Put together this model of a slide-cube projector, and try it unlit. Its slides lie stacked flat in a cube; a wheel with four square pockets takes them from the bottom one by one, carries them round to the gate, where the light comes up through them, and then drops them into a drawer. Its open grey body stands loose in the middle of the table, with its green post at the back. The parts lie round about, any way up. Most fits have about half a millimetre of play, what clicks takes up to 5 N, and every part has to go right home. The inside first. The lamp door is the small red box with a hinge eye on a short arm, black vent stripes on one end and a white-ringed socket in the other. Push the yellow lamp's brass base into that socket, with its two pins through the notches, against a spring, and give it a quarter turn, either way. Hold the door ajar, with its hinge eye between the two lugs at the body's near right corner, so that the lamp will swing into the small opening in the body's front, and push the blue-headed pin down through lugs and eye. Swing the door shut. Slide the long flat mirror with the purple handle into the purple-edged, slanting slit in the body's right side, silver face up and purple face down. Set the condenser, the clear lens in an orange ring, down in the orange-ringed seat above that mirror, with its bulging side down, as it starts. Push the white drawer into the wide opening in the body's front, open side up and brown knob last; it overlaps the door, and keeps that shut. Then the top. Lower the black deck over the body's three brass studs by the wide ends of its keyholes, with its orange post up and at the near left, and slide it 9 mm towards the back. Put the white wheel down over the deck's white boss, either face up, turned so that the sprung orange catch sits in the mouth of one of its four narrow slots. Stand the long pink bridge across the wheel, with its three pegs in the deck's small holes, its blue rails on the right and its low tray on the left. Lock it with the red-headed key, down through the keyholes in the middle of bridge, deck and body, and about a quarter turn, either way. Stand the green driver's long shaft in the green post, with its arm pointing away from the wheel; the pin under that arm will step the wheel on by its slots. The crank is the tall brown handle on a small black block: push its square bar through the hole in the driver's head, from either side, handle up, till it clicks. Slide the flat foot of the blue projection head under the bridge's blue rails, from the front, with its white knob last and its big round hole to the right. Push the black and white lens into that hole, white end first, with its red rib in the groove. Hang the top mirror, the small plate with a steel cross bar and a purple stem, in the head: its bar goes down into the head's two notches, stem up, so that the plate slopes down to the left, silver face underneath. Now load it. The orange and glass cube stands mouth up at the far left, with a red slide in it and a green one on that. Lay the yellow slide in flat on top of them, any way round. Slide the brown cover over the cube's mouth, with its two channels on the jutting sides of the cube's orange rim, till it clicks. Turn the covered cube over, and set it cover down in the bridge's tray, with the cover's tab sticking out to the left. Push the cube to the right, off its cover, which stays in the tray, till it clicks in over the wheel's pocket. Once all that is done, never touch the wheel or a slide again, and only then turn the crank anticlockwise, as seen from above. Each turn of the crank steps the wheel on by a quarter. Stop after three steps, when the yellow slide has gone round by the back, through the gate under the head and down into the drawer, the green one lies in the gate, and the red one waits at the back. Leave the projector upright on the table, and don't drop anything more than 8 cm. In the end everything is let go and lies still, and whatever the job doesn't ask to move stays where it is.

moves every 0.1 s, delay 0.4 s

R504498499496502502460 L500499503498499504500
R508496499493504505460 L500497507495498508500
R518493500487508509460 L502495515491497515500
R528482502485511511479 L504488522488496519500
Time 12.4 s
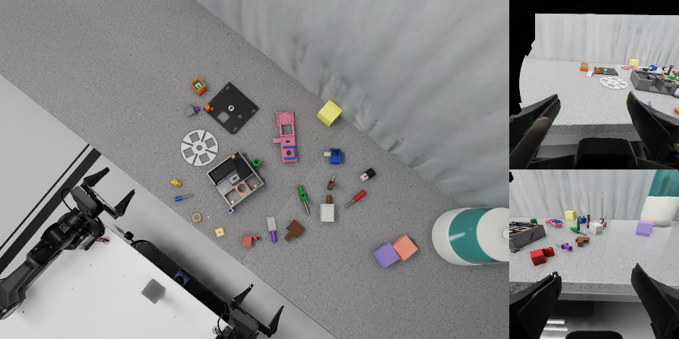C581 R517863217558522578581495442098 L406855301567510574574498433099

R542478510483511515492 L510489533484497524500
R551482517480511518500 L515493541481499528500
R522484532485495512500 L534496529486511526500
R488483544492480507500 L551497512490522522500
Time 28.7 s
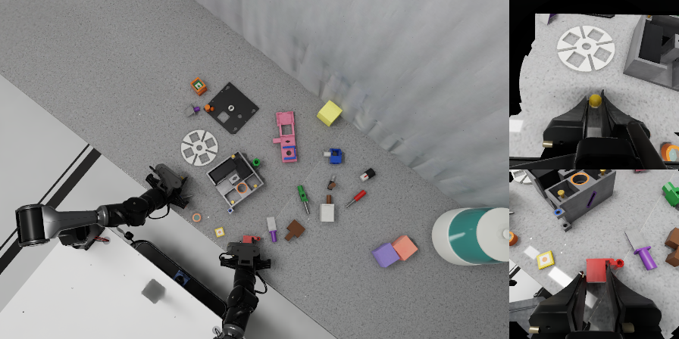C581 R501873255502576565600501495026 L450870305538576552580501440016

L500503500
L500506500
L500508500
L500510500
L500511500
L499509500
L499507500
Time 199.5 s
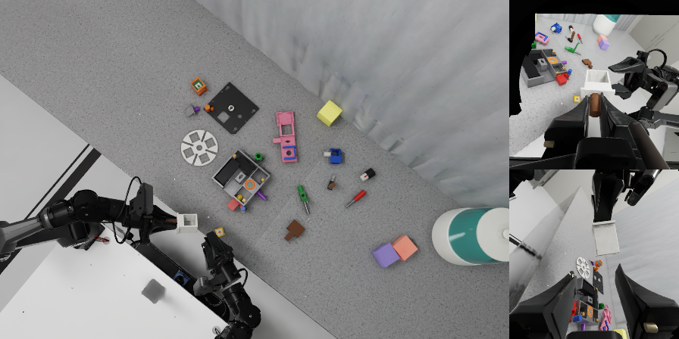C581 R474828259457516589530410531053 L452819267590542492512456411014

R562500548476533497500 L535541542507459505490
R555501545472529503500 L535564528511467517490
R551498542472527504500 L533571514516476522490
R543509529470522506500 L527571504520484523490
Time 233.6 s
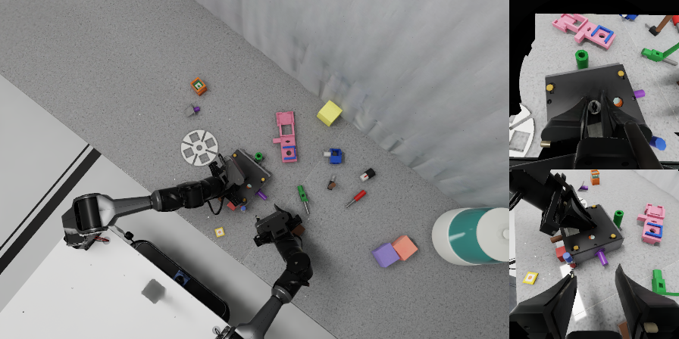C581 R514857278464565566588500548053 L497862305554576536555500416018

L503499507
L503499507
L503499507
L502499507
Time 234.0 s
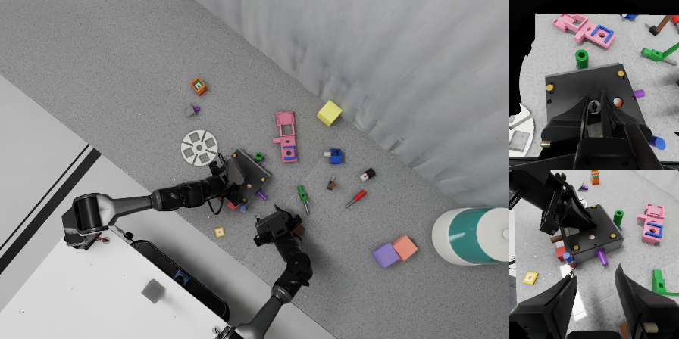C581 R514857278464565566588500548053 L497862305554576535555499416018

L502498507
L502499507
L502499506
L502498506
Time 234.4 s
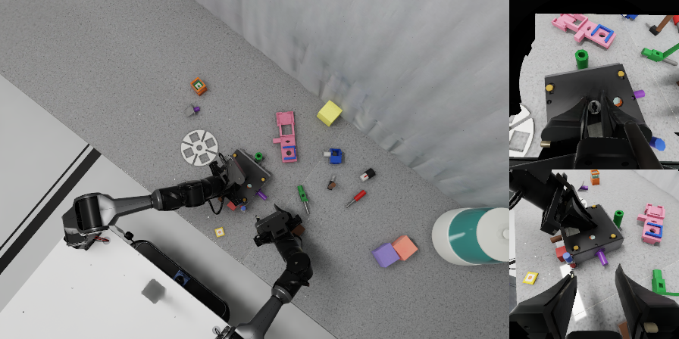C581 R514857278464565566588500548053 L497862305554577535555499417018

L502499506
L502499506
L502498506
L502499506
L502499506
L502499506
L501499505
L500499505
L499499504
L498499503
L498499502
L497499502500500499490
L496499501
L495499500
L495500500
L496500501
L497500502
L497499503
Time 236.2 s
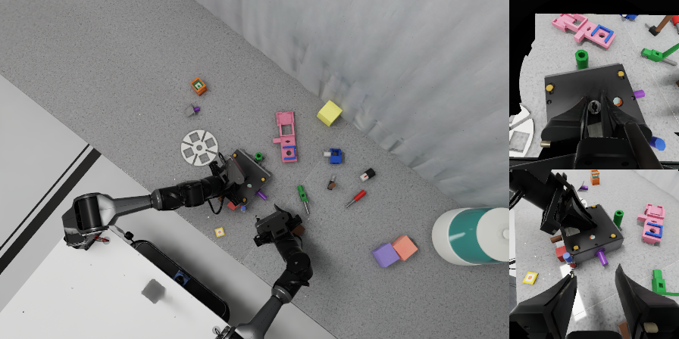C581 R514857278464565566588500548053 L497862305555576535555499416018

L498499504
L499499503
L500499503
L500499504
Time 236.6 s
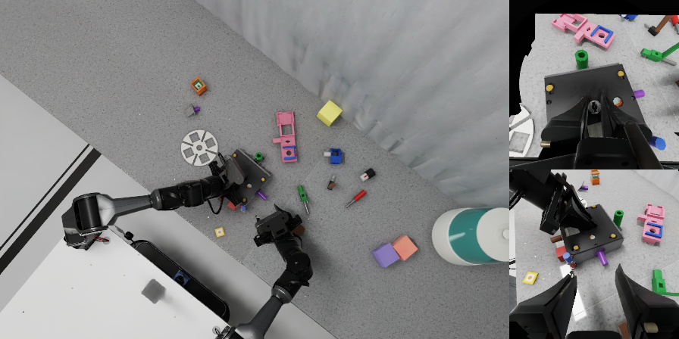C581 R514857278464565566588500548053 L497862305555576535555499416018

L500499505
L500499504
L499499503
L498499502
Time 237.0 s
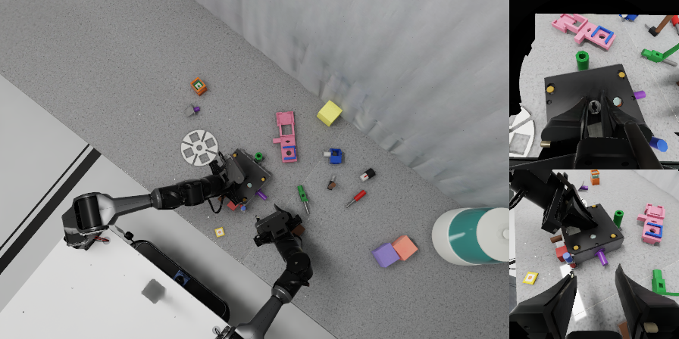C581 R514857278464565566588500548053 L498862306555576535555498416018

L498499502
L498499502
L498499502
L498499502
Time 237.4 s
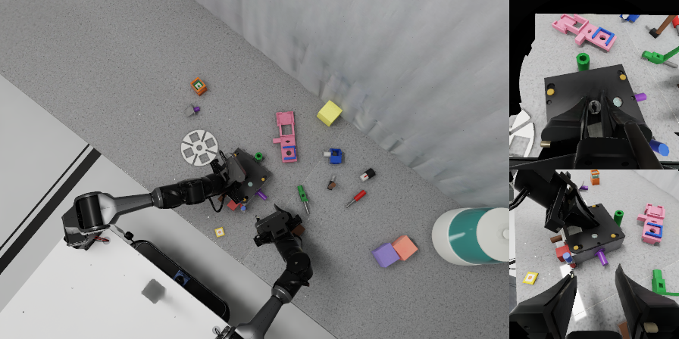C581 R514857278464565566588500548053 L498862306555576534555498416018

L498499502
L498499502
L499499502
L499499502
L499500502
L499499501
hold
L500499499500501500490
L501499496
L501499496
L501499497
L501499497
L501499497
L501499497
L501499497
L501499497
L501499497
L501499497
L501499497
L501499497
L501499497
L501499497
L500499498
hold
L500499499500500499514
L500499499500500499511
L500499499500500499508
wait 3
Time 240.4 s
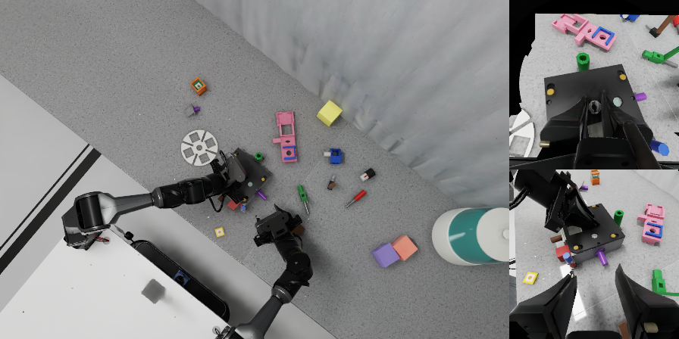C581 R514857278464565566588500548053 L498862306555576534555498416028

hold
hold
hold
hold
L498494499
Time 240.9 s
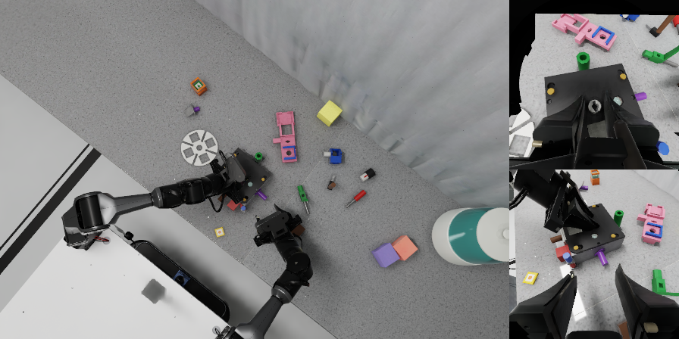C581 R514857278464565566588500548053 L498862306555576534555498416028

L496488498
L492480495
L488475493
L491481493
L496489495
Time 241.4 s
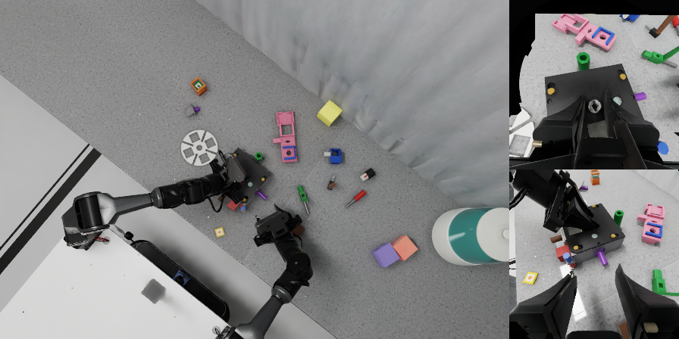C581 R514857278464565566588500548053 L498861306556576534555498416028

L500496496
L501499497
L502498497
L502498497
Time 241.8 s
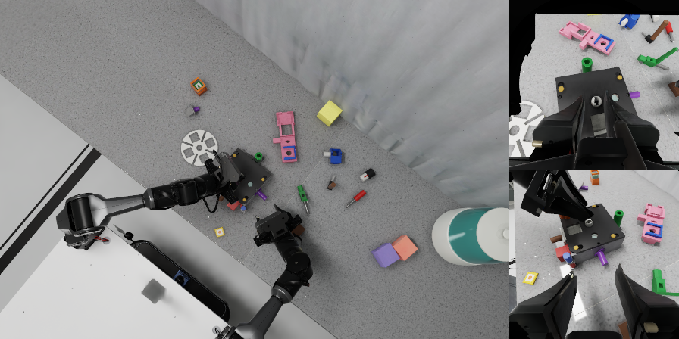C581 R514857278464565566588500548053 L494854305555575535555498417028

L502498498
L501500498
L501501499
hold
hold
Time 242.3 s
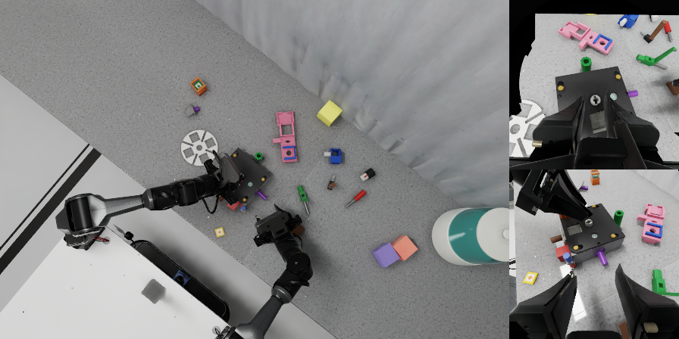C581 R514857278464565566588500548053 L495854305556576534555498416028

hold
R508500498500503500500 L496492504500501502529
R516500495500505500500 L492483508499501504529
R525500491500507500500 L477477518499504506517
R529500489500508500500 L463476528498505507500
R526500490500508500500 L447489539498506507500
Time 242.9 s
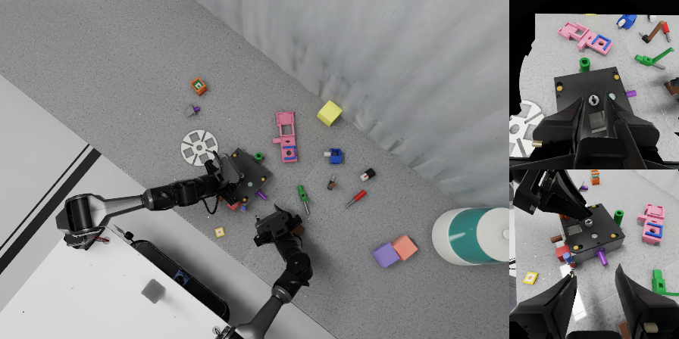C581 R514857278464565566588500548053 L495853305555576534554498416040

R521500491500506500500 L438501544498505505500
R512501495500504500500 L436520543499505503500
R506501497 L438535541499505502500
L455546531499504500500
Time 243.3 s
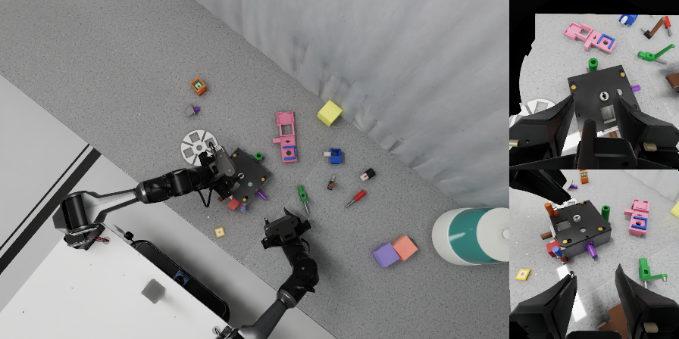C581 R523857275470565569592500540053 L486847311552580530549500413057

L469552523499503498500
L488546514
L499539508
L503525505
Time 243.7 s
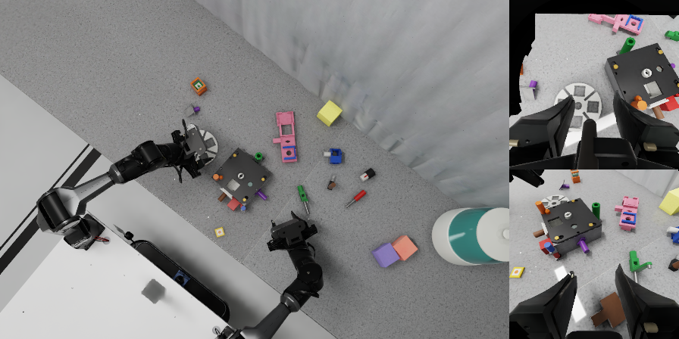C581 R526857274472565570593500537053 L465855326550583526544502410057

L501517502498498499500
L500511500497498500500
L499509500497497500500
L499509500496497500500
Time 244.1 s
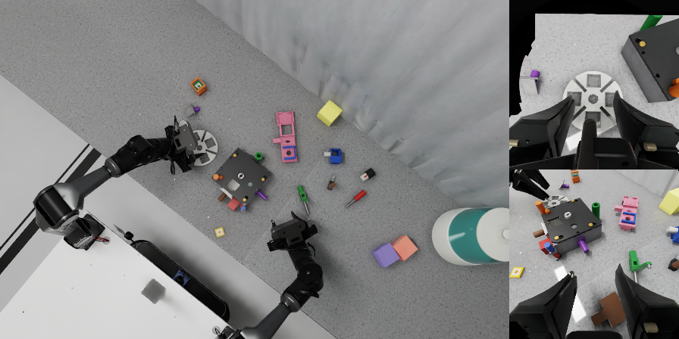C581 R526857274472565570593500537053 L463866329553581526540503409057

L499509500496497500500
L499508499497498500500
L499505499
L499502499
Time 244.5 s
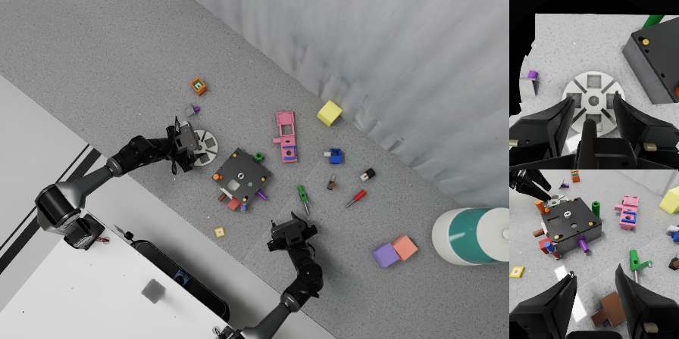C581 R526857274472565570593500537053 L463866329553581526540503409057

hold
hold
hold
L501505502
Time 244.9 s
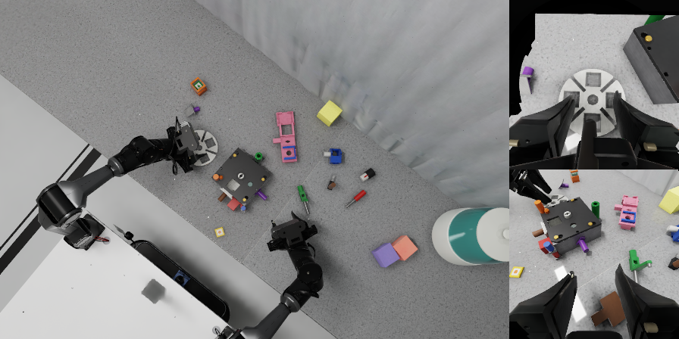C581 R526857274472565570593500537053 L463868328552582525541501409057

L503510503
L505514504500499500500
L505515504
L505512503
L504510502
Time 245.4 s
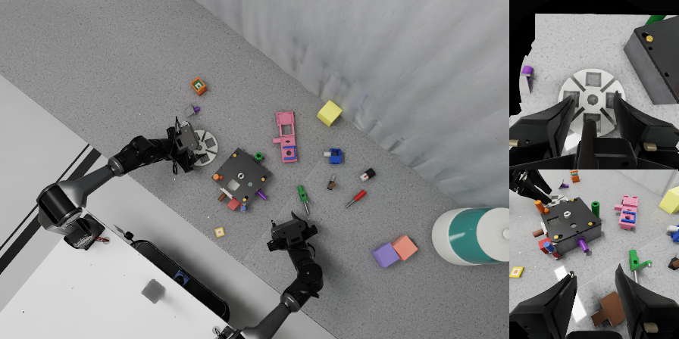C581 R526857274472565570593500537053 L463869329552582524543500410057

L503507501
L503505500
L502503499
L501501499
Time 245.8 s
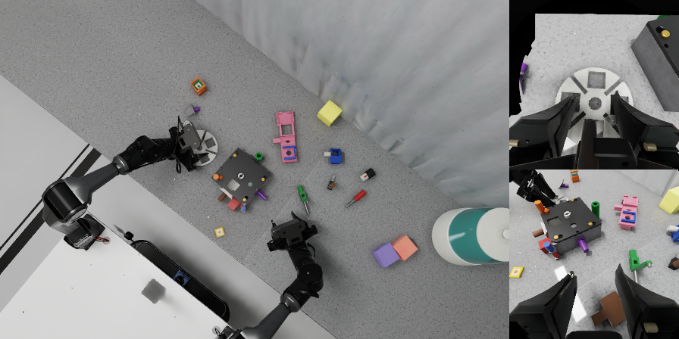C581 R526857274472565570593500537053 L464874330552582525545499410057

L500501498
L500501498
L500502498
L500501498
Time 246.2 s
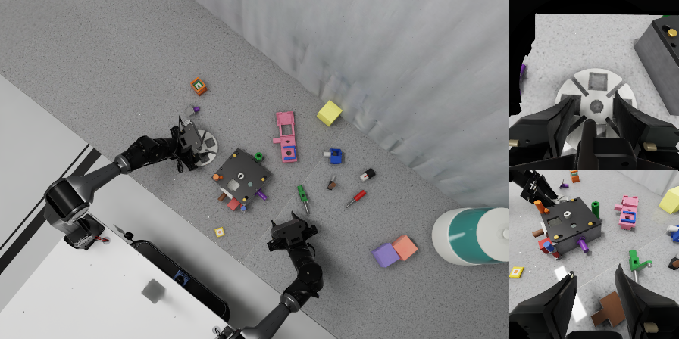C581 R526857274472565570593500537053 L465875331552581526545499411057

L500501498
L500501498
L500501498
L500501498
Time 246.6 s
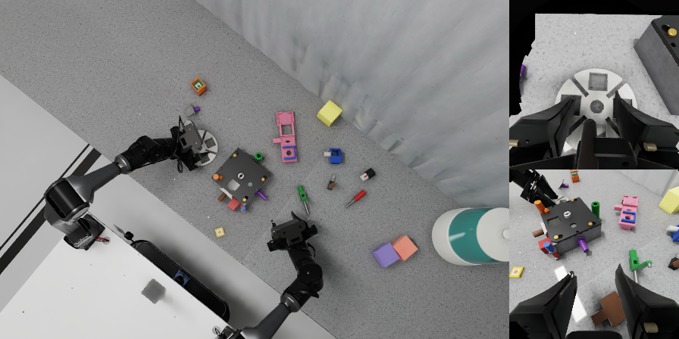C581 R526857274472565570593500537053 L465875331552581526544500410057

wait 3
L500501499500500500460
L500501499500500500460
L500501499500500500460
L500501499500500501460
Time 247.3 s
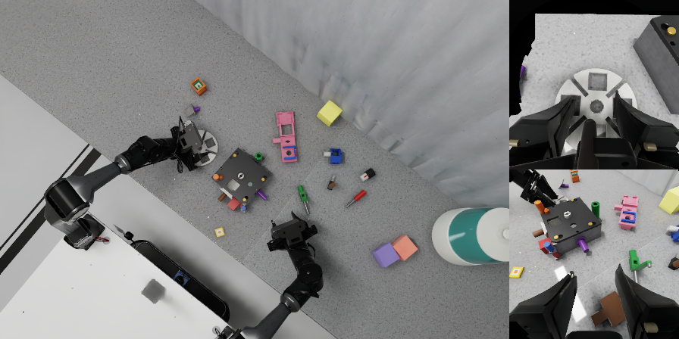C581 R526857274472565570593500537053 L465875331552581526543500410057

L500501499500500500460
hold
hold
hold
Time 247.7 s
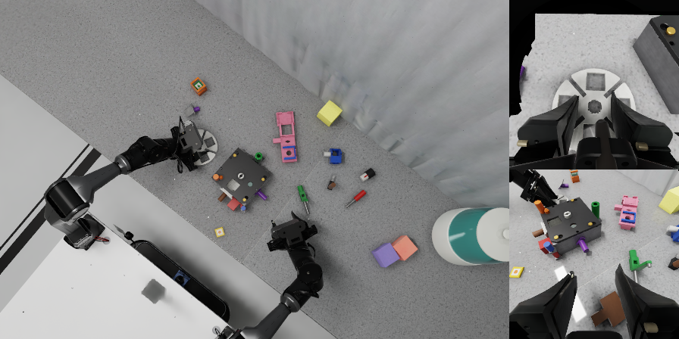C581 R526857274472565570593500537053 L465875331552581526543501410046

hold
L498490499
L497479498
L504458495497500501490
L512438494496499501490
L525422489497496502490
L531417483498493503490
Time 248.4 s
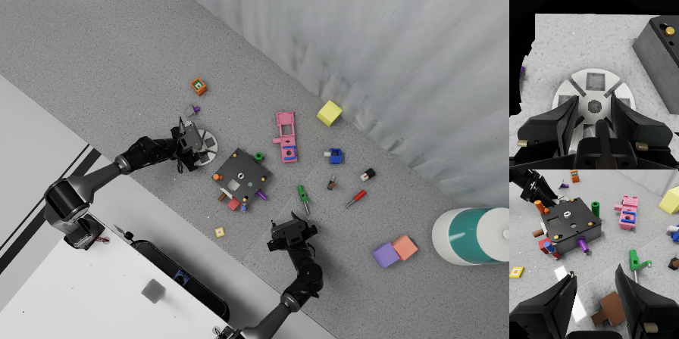C581 R526857274472565570593500537053 L464875330552582525543500410046

L541429473500489503490
L548444467501486502490
L554466462503480498490
L556480462505476494490
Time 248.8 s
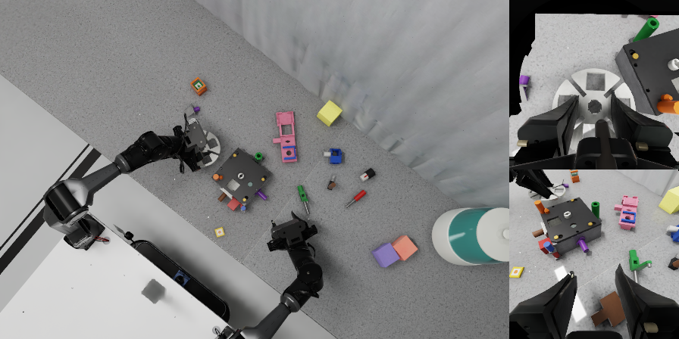C581 R526857274472565570593500537053 L471856325548585521544497410046

L545505473506474493490
L532523486508474493490
L517524500508481493490
L509518508507488493490
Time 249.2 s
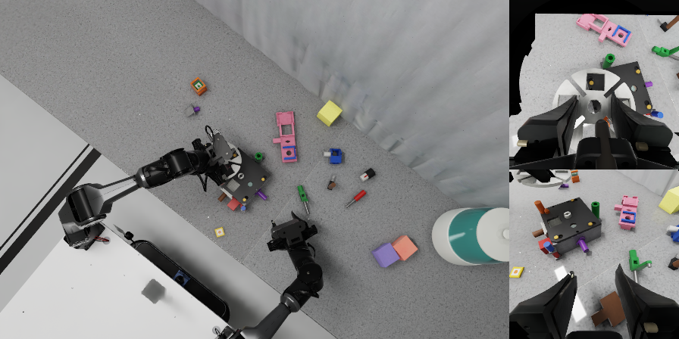C581 R526857274472565570593500537053 L489847311541587528558499419046

L504500512506494494490
L503487512506497495490
L500488512505498497490
L499488512505498498490
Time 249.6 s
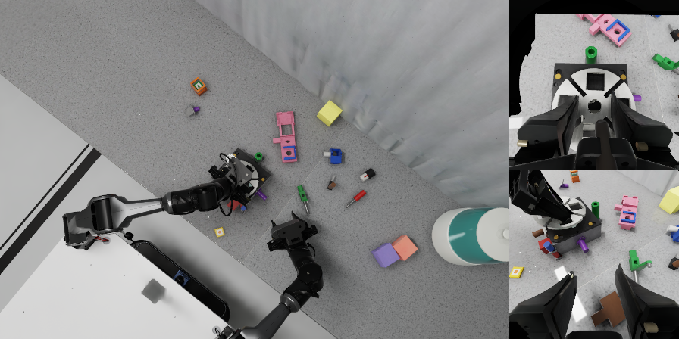C581 R526857274472565570593500537053 L496860304535585539574501433046

L498487511505499498490
L498487511505499498490
L498488510505499498490
L499488508503499498490
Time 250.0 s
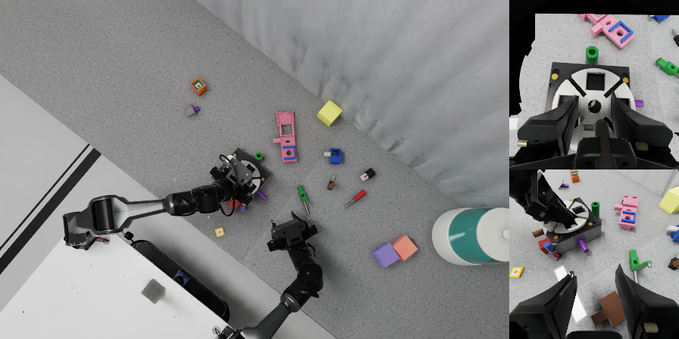C581 R526857274472565570593500537053 L497860304537584540575499434046

L500489505
L500491502
L500493501
L500494501
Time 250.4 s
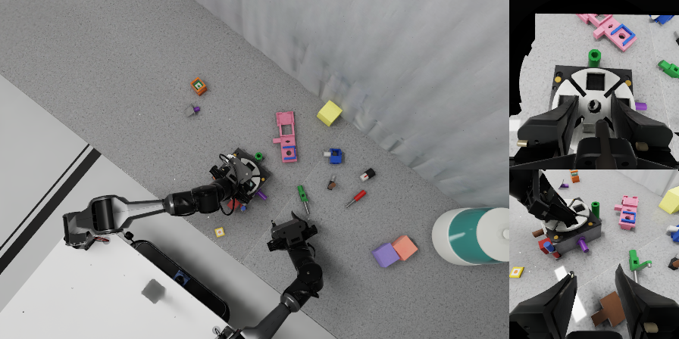C581 R526857274472565570593500537053 L497860306536582543576501435046

L501497501
L501498501
hold
hold
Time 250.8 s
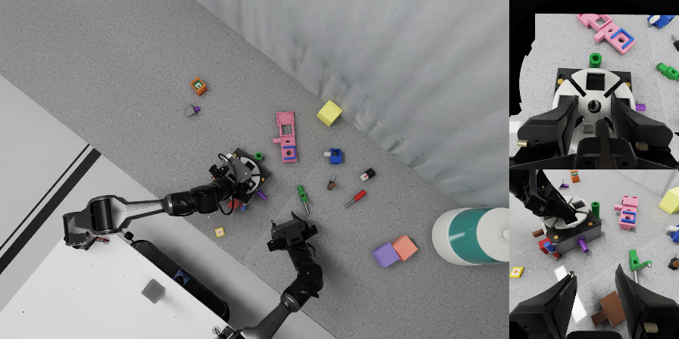C581 R526857274472565570593500537053 L497858306537582544576501435046

hold
hold
hold
L500504501
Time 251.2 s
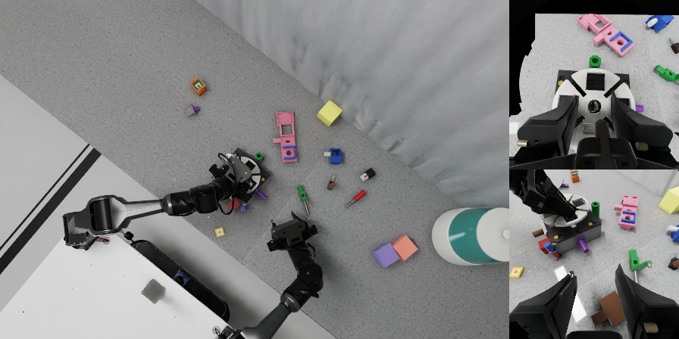C581 R526857274472565570593500537053 L497857307538581544576500435046

L500506502
L500508501
L500510501
L501510500
L501509500
L501507500
L501507500
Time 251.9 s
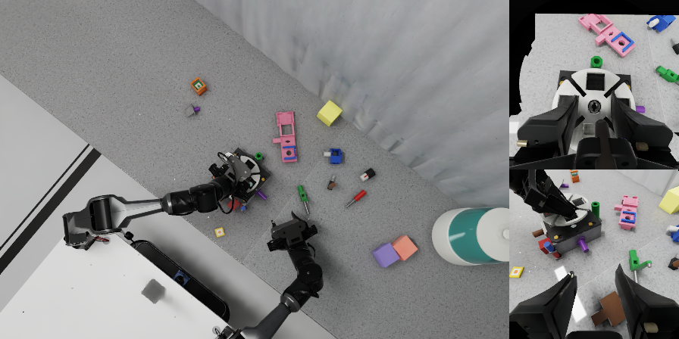C581 R526857274472565570593500537053 L497858307537582544576500435046

L500506500
L500506500
L500505499
L501503499
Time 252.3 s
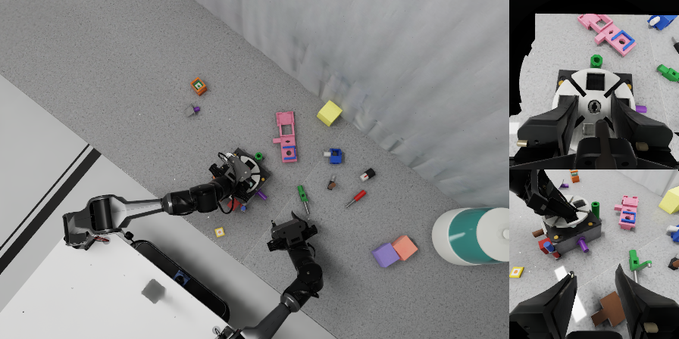C581 R526857274472565570593500537053 L497858307538581544576500435046

L501502500
hold
hold
hold
